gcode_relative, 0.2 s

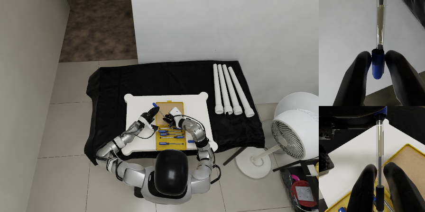R 336 28 194, 43 76 -48, 85 -52 -7, 7. L 368 83 231, 82 -58 -1, 32 47 -82, 16. Camera -119 39 1155, 48 3 -88, 10 -100 2

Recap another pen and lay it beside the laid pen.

T1 G91 G1 X0.0 Y0.0 Z0.0 A0.0 B0.0 C0.0 S0.0
T2 G91 G1 X-0.5 Y0.0 Z-0.5 A0.0 B0.0 C0.0 S0.0
